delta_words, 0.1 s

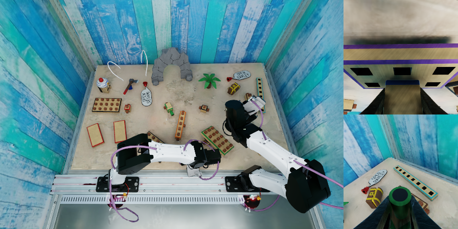R 344 724 467, 64 21 74, 70 23 -67, 17. L 53 898 294, -12 87 47, -97 0 -25, 31. Camera 943, -2 87 49, 100 2 0

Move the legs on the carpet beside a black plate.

R right 0 tipaway 0 close 17 L left 1 down 8 tipaway 0 close 31
